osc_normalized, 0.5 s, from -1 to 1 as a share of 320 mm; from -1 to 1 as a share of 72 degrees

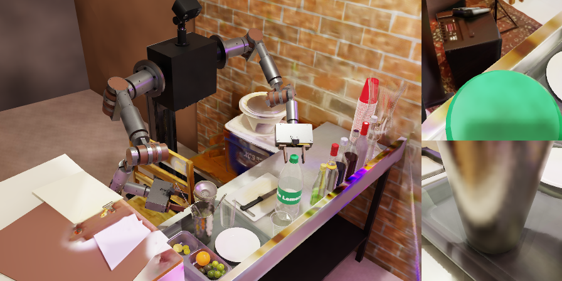R 504 -397 92, 76 60 -23, 62 -79 1, 72. L 805 -71 303, 58 -61 -54, -72 -69 0, 60. Base. Camera 1505 -1216 1283, -59 58 -56, 70 71 0

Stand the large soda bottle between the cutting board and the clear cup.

[0.000, 0.000, 0.000, 0.000, 0.000, 0.000, -1.00, -0.083, 0.061, 0.085, -0.003, -0.005, -0.006, -0.67, 0.000, 0.000, -0.001]
